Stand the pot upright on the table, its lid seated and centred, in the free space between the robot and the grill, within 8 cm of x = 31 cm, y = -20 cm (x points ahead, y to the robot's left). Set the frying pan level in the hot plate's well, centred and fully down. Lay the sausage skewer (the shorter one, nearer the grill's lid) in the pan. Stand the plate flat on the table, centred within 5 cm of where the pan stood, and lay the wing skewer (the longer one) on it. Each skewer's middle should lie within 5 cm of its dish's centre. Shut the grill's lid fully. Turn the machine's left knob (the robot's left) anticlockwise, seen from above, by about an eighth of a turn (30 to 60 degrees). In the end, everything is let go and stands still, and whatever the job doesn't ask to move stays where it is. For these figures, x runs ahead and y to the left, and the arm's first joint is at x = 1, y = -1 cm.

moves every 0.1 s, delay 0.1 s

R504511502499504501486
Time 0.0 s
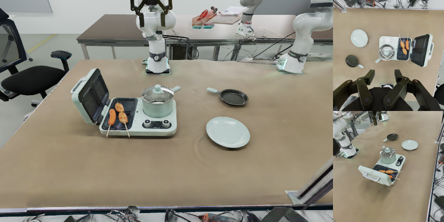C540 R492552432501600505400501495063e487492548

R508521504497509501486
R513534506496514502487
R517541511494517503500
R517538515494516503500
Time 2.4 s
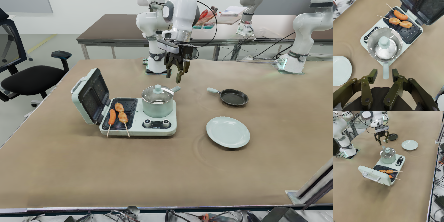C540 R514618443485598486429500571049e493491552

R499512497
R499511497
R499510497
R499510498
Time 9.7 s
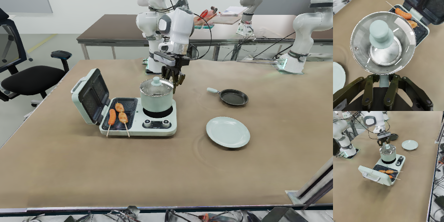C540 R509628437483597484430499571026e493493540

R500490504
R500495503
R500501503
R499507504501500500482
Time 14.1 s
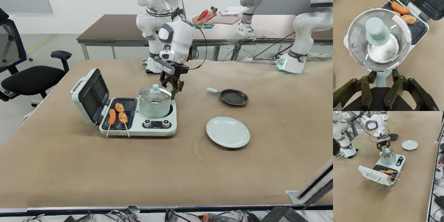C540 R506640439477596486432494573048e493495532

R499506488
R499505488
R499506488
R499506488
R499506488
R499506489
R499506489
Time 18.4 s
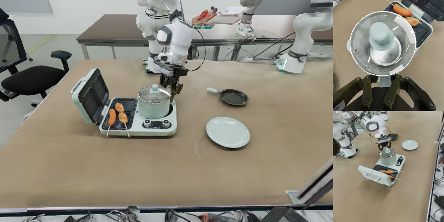C540 R505640434478596483432498574035e493496529

R501500503
R501500503
R501500503501500500464
R501500503501500500464
R501500503500500501465
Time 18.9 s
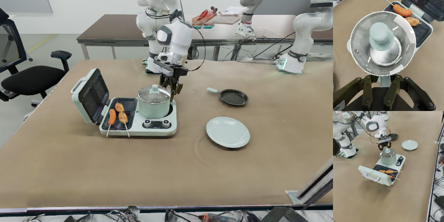C540 R505640434478596483432498574030e493496529

R501501504500500501474
R501501504500500501474
R501501504500500501474
R501501504
R501501504
R501501504
R501501504
R501496504501500500490
R501492504501500499490
R501487504501500498490
R501483504
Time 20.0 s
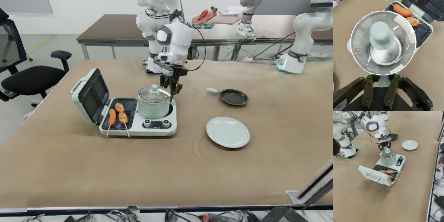C540 R505640434478596483432498574026e493496530

R500475503500500497490
R500468503500499497490
R499471502
R498476502
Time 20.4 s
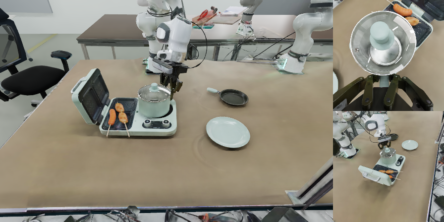C540 R506636435481597484432500574026e493495532

R499484503
R500490503
R501492502
R501492501
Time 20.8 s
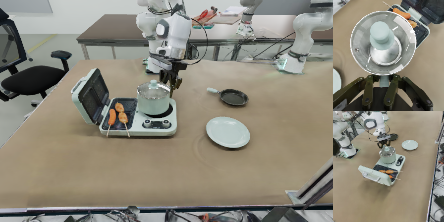C540 R505634435481597483432500573026e493494536

R501491500
R501491500
R501491500
R501491500
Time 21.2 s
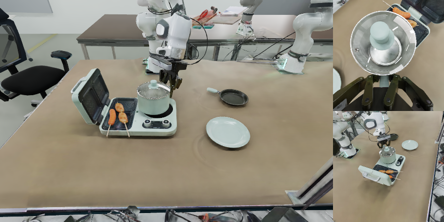C540 R505633435482597483432500573026e493494536

R501493500
R501495500
hold
hold
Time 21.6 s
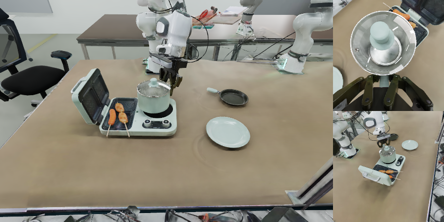C540 R506631435482597483432500573026e493494538

R500502500
R500503500
R500502500
R500502499
R500502499
R500502499
R500502499
R500502499
R498493501500503500490
R496483503500506500490
R488482510500508500490
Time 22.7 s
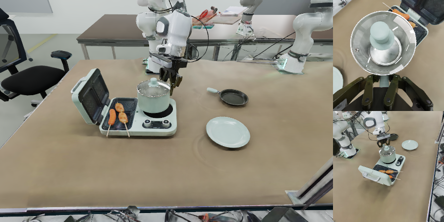C540 R505631436482597484433500574026e493493539

R481481516499509500490
R473487525499510500490
R467494533499511500490
R464499538499512500490
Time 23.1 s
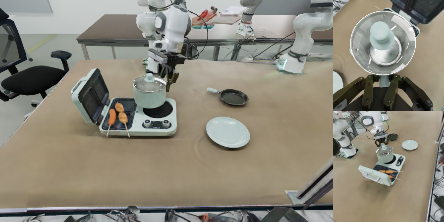C540 R501627440481597486439499579026e492492544

R463501539499513500490
R464500538498514500490
R465499536498514500490
R475498526497511499490
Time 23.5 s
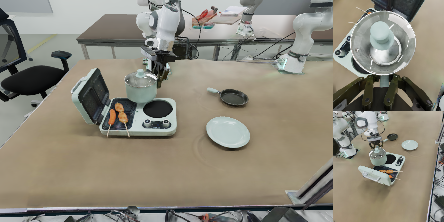C540 R490628452479597490448497585026e492491553

R476497525497511499490
R475498526496511499490
R470498530496512499490
R476498524496510499490
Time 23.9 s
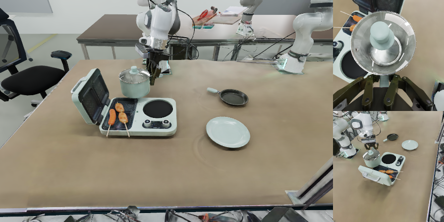C540 R482629461478597493456497590026e491491560

R475498524496511500490
R474499525496511500490
R471500527496512500490
R476499521496510500490
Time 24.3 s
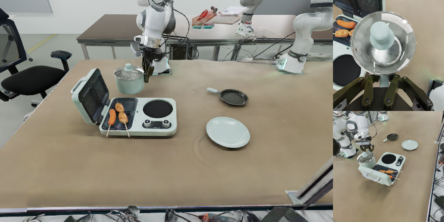C540 R474631470478597496465496594026e492492567

R476505520496511500490
R475510520496512501490
R478512516496511501490
R480521513496508501490
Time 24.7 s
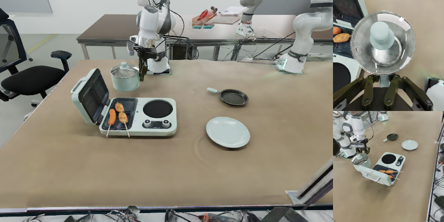C540 R467633478479598498475496597026e493492571

R483525509496504502490
R486529505496502501490
R492524501497501501490
R497525497
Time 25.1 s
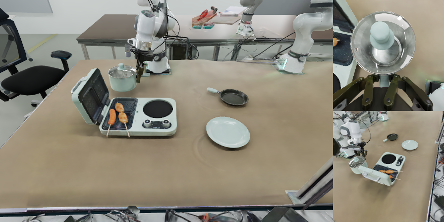C540 R461639483477597497480499598026e494492569

R500523493
R502523491e483498459
R503522492e482499461
R503519491
